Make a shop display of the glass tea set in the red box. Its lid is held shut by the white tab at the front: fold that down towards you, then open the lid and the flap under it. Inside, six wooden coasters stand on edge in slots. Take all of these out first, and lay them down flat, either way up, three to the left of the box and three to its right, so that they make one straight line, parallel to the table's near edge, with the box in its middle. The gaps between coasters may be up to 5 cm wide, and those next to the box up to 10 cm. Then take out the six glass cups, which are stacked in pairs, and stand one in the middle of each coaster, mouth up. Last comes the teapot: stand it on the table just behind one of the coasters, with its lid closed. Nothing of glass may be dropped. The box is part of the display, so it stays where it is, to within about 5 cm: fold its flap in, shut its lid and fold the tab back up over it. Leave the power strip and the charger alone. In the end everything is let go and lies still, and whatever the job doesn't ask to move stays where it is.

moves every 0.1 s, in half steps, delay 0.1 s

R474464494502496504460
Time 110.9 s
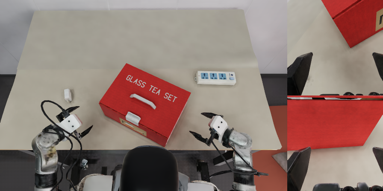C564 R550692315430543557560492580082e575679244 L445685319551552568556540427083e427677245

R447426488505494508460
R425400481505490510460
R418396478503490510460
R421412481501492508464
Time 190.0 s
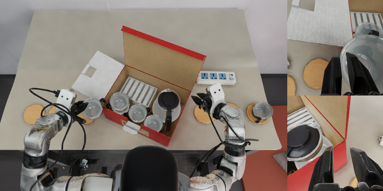C564 R545679338448550569583512554021e570677272 L444676328538559571591492458009e422661259

R420490502500472502500 L412508498500470500492
R420492504500476502500 L410514496498468500492
R420492504500478502500 L409518494496466502492
R422492505498480500500 L409522494494466502492
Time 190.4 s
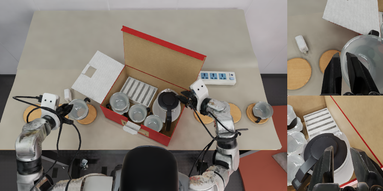C564 R530678339437550559572511568021e566676278 L430677328526558577596490475009e421662255

R422494507498482498500 L409524492492464503492
R425496511498486498500 L409526492492462503492
R425500511496490498500 L409528492492460503492
R427500513496492496500 L409532494492458505492
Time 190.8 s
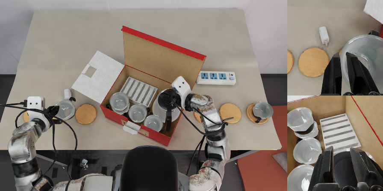C564 R516677339432552551564509576021e561675284 L417680328512560579599488494009e422663254

R427500515496494496500 L410532496492458505492
R429504515496496494500 L412536496490456507492
R429504517496498494500e452482529 L411536494490456507492
R429504517496500494500e450478528 L413538494490454507492
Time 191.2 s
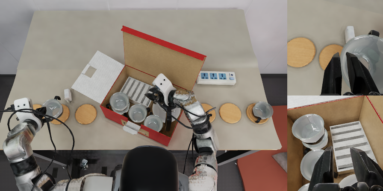C564 R501678342432556547560505580021e550672291 L401685328489562578597489522009e422665257

R423506515496498494500 L413540494488452507492
R419508514494500494500 L418540496488452507492
R425510517495504490500 L419542494489452509492
R433522519493510484500 L423544491489452511492
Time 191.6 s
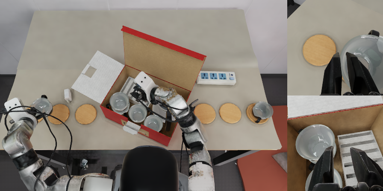C564 R488679343434560544558504581021e542669295 L389690329471564571588490546009e423667262

R443528518493512480500 L429540491489456511492
R465524514495510486500 L447526492489470511492
R489512511498508494500 L453524489489472511492
R498502506 L457524491491472511492
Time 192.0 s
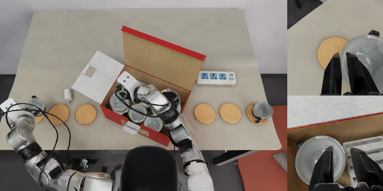C564 R479684346443568546562500578021e531665297 L379696330453566559574493567009e425668269

R494494500 L457520493493472511492
R494494498 L467514490491482509492
R494494498 L473514490491484509492
R492494499 L477514490491486509492
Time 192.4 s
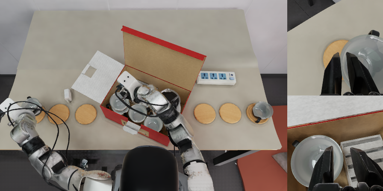C564 R479684346443568546562499578021e531665297 L375699330446566552565494575009e427668273

R496494500 L475510492493484511492
R498496500 L477510492493486511492
L479512491493486511492
L477510492493486511492
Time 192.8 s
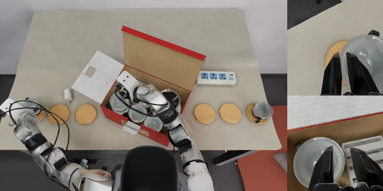C564 R478684346443568546563501578021e530665296 L373702330441567546558496581009e428668276

L481504493493490511492
L483500491493496511492
L487498491493500511492
L489496493495500508492
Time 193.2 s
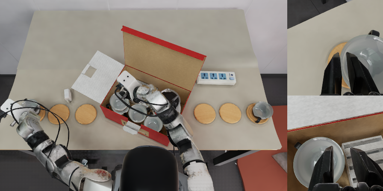C564 R478684346443568546563501578021e530665296 L372704330438567541553497584009e429668278

L492492495495502508492
L492494495495502508492
L494494496496502506492
L494496496
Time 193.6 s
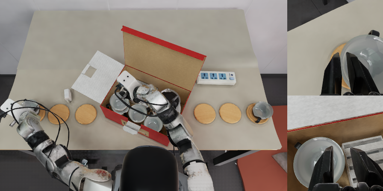C564 R478684346442568546563501578021e530665296 L371703329436566541554500584009e429668278

L496496496
L498498496
hold
hold
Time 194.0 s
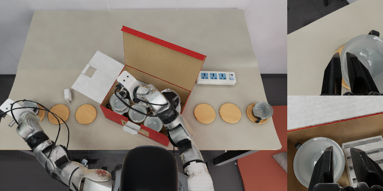C564 R478684346442568546563501578021e530665296 L371703329436565541554501584009e429668277

hold
hold
R498526500 L500514502
R498554502 L500528502
R500554502 L500530502
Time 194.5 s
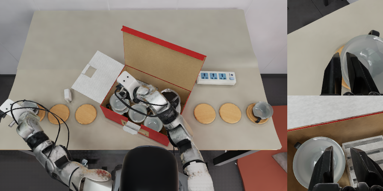C564 R478686346442568546563501578021e530666296 L370704329436565540554501584009e429668277

R502540502 L502524504
R500522500500500498479 L500514502500500502514
R502516500500500498479 L502510502500500502514
R504510500498500498491 L502502504500500500511
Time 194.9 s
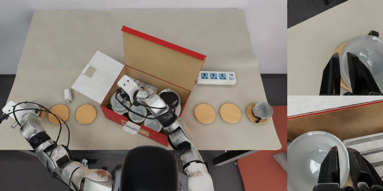C564 R477691346442567546562500578011e531669295 L370707329435565541553500585020e430669278

R504508500498502498491 L504500502
R506488500496502498491 L502474500
R506468500 L502448498
R524450496500496502491 L516444501500516498500
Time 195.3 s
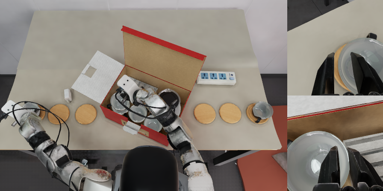C564 R478689346443568546563499578010e532668295 L369703329434564539553502585021e429668277

R539442491504488506491 L534456504501530492500
R539448489506486506491 L534470504501530492500
R539456483506486506491 L551474507503536490500
R547462481504488506491 L560478504503542490500
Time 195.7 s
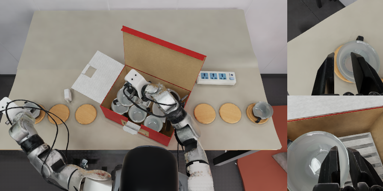C564 R486681346440566546560498580010e538665297 L373696328442566548564501577021e426667273

R561466484504492506491 L572474503505548488500
R565472481500494506491 L581472506507548487500
R565476481501496508491 L584476504507548487500
R567478483501498508491 L586478504507548487500
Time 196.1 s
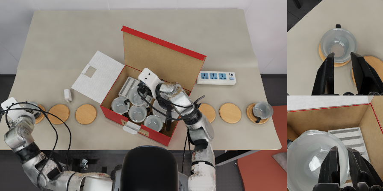C564 R497675344438564546558497582010e548664295 L385693328460568562582497557021e424667266

R569480483501500508491 L586478502507546487500
R571478485500502506491 L586478502507546487500
R571480485498504506491 L586480500507546487500
R571482487499508508491 L586480500507546489500
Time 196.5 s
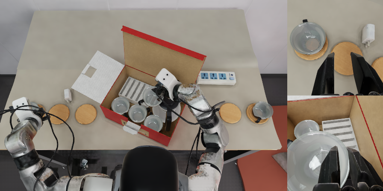C564 R511672342438562548559497581010e559663291 L399690328483568572595491531021e423666260

R573488487499510508491 L586482500507544489500
R573488489499512508491e553490460 L586480500507544489500
R575488489499514508491e549488459 L584480500507542491500
R573490489497514508491 L582480500507542491500
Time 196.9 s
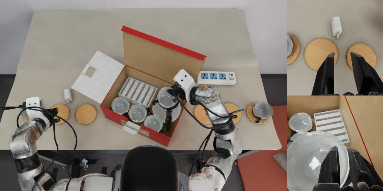C564 R525670340440562551565500576010e567662285 L415687328507566575599486503022e422664257

R574496491497516508491 L582480498507540491500e497484490
R578496493497518508491 L582484498505540492500e498484494
R580500493497522508491 L586484498507540491500
R582500494496522506491 L584484500507540491500
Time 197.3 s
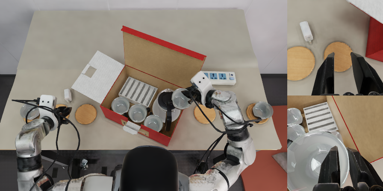C564 R539670338445562556573503569010e574661278 L430684328528564572596484477022e422662256

R582504494498522506491 L582482498507540491500
R584508496498524504491 L580482500508540493500
R582512498498526504491 L580486498508540493500
R584510500498526502491 L582488498508540493500
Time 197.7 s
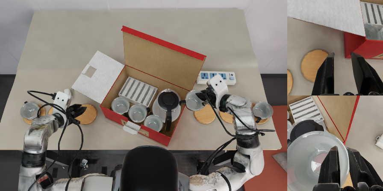C564 R552673337451562561581506559010e578661272 L445682328547560564586484452022e421660258

R586516500498528500491 L580490498506540494500
R588520498498528500491 L580490498506540494500
R586524498500528500491 L580496498504538496500
R588524500500528498491 L580500496504538496500
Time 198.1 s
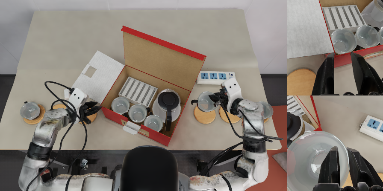C564 R565677336460564566588508546010e579662267 L460680328563557552570486430022e422658263

R586524502500528496491 L580504495502540498500
R586528500500528496491 L578508497502540500500
R586534498498528494491 L574516497502540502500
R586536498498528494491 L574520497502540504500
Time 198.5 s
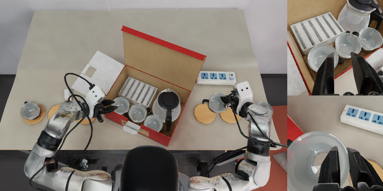C564 R578682336471565570594507532010e580663265 L476679327575555536549489414022e425658272

R582540500498528494491 L572520497504540506500
R580546498498526494491 L572520499504540506500
R580552496498526494491 L570524499505540508500
R580552495497528492491 L570526501505540508500
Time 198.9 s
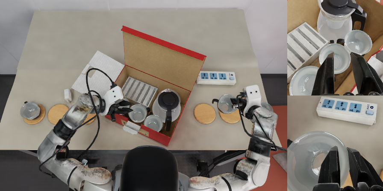C564 R591690337483566573598505518010e579665266 L491682325581557516524493403022e430661282

R572556495495528492491 L570530499505540510500
R564558498497526492491 L570532499507540510500
R544540495498518494491 L542522503504524506500
R528518492498510494491 L536520506504520506500
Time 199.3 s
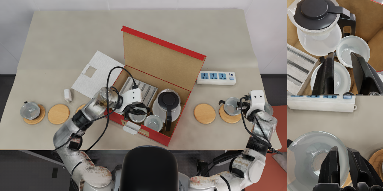C564 R601700337496568573600503503010e578667268 L504687324579562496498496400022e439663292

R516500495 L538518505506522504500
R510498495 L546516503506524504500
R510498495 L528510506504514502500
R508498493 L522508504504510502500
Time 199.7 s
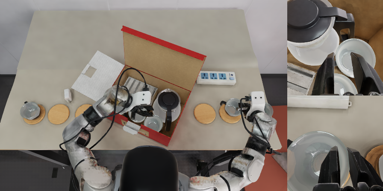C564 R602701337499568573600501501010e577668268 L510692323575565486484498401022e445665296

R508500495 L520508505504510500500
R506500496 L522508504504510500500
R504498498 L519506507504508498500
L517504507504506498500
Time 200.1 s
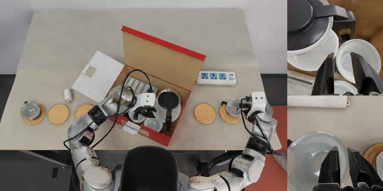C564 R603701337499568573600501500010e577668268 L512695323573566483479498402022e448665297

L518502505504506498500
L518502503502506500500
L518500505504506498500
L514496505
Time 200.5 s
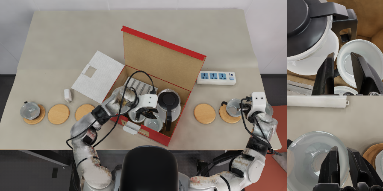C564 R603701337500569573600500500010e577668268 L514698323572567481476498403022e450666298

L512492505
L510490505
L510490505
L508490505
L510490503
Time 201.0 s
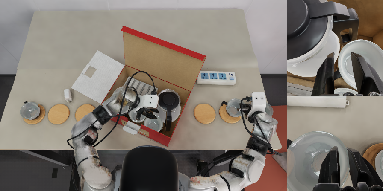C564 R603701337500569573600500500010e577668268 L514698323572567481475499403022e451667298

L506490504
L504492504
L502494504
L502496502
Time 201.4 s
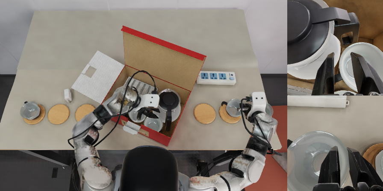C564 R603701337500568573600500500010e577668268 L515697323572566481475500403022e451667298

hold
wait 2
R500514500 L500528498500506506500
R502526500502498500491 L498556496501512510500
R502528500 L496558496501510508500
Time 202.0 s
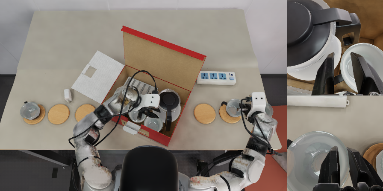C564 R603702337499568573600500500010e577668268 L516699323571567480472500404022e452667298

R502526498 L494546500
R500518498498500500514 L496528500500498502478
R498514498498500500513 L498520500500498502478
R498508498498500500509 L498510496500500502492
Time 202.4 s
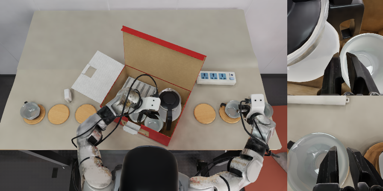C564 R604704337499567574600501500016e577669268 L515705323569569478470500405009e454669298

R498502500 L500506496498500502492
R498476500 L502488494498500502492
R498450498 L502468494
R472428496498488502500 L500424500500498498492
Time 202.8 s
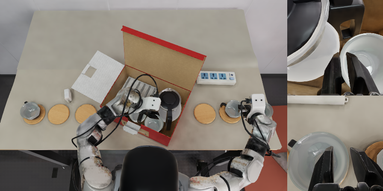C564 R604702336500568574600500500021e577668268 L515704323568570479470500405009e454668298

R441422494499476508500 L498388506498494494492
R431444495499474510500 L495390510497492492492
R438468496499478508500 L491406511495490492492
R444482498499482508500 L487420515495488492492
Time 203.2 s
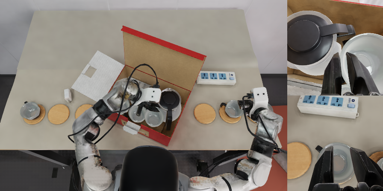C564 R595690336489568573599503513021e580664265 L515685326571568482474502403009e452660300

R464488498498490504500 L491444511498492494492
R464490498498490504500 L483448513497486492492
R458488499498488504500 L473440518497480490492
R450486497500486504500 L467426522497476488492
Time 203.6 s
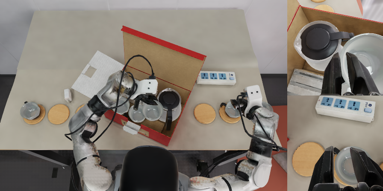C564 R589687336482568571598505520021e580663264 L512676328574566487481502402009e451655300

R466492498500490504500 L481450511497486492492
R456488499500486504500 L468460508495480492492
R442486500500482504500 L451460509495470492492
R450488501500486502500 L458466507497474492492
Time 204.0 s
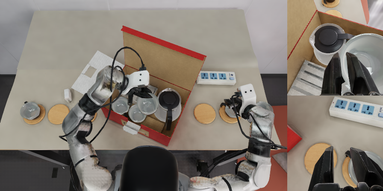C564 R580685336474567569595506530021e580663264 L505665332578562500497503400009e446651298

R446488502500484502500 L456482495496474494492
R434488501498480504500 L445494488494470494492e449498461
R418484502500474504500 L429502483494462496492e438500450
R416486500500474502500 L434508474492466497492
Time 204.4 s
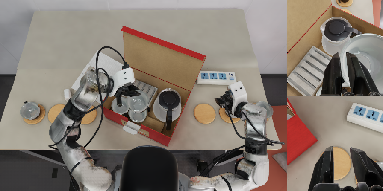C564 R568681336465567566591507541021e579663266 L494663331578561515517501402009e438651292

R416488500500474502500 L438514470492468499492
R416490500500474502500 L436516472494468498493
R416494500500474500500 L436520474494468498493
R418494500500474500500 L438520474494468500493
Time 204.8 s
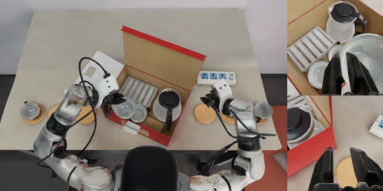C564 R553679336454566560583507556021e577663271 L481668326573563527538496408009e429652281

R416496500500476500500 L438520476496468500493
R418498502500476500500 L438522478498468500493
R416500502498476498500 L439522484500468500493
R418502504500478498500 L441514490504468500493
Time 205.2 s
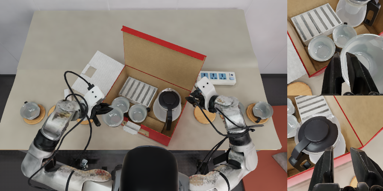C564 R539677336446566553573505568021e574664277 L469676322565566538557492418008e423655269

R418506506500480498500 L436514496504466502493
R418508508500482498500 L432522499500464504493
R420508509500484498500 L426528507500462506493
R423512511500488496500 L424534509499460508493
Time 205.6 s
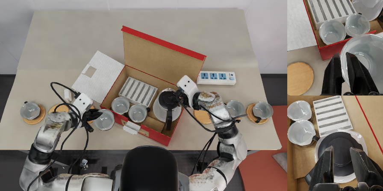C564 R525678337440566546564505576021e568665283 L460679321557566549570491429008e422660262

R425516513500490496500 L425538515499460508493
R425516515502492496500 L425540519497460508493
R425520517502494496500 L426544525497460508493e499506486
R425520519502494496500 L426546529495458508493e499504492
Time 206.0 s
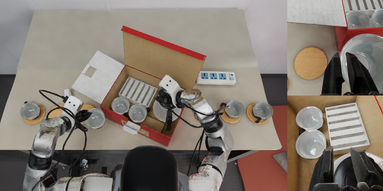C564 R511680338438566541558504581021e560666289 L448685324543567560585494447008e422665259

R425522519e448498526 L434546535496460506493
R425522521502496496500 L444546536496462502493
R423524517 L444552538496460504493
R421526517 L444554538496458506493
